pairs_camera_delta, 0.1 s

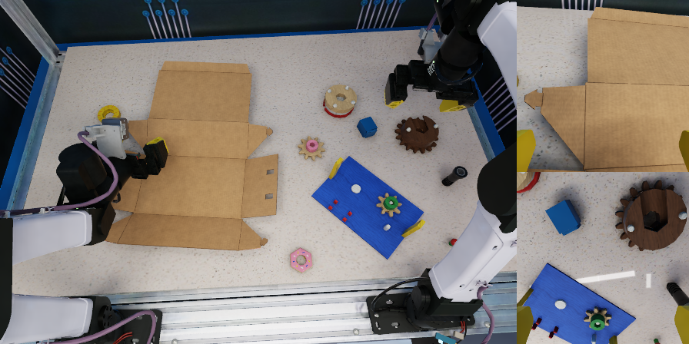R 322 -136 638, 2 39 92, 99 9 -6, 92. L -269 -69 714, 19 -67 72, 98 6 -19, 93. Camera 696, -1 -42 -91

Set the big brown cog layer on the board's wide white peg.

R: position x=+53 y=-13 z=+26 rotation rx=-1.7 ry=+9.5 rz=+22.7 grip=+1 | L: position x=+0 y=+0 z=+0
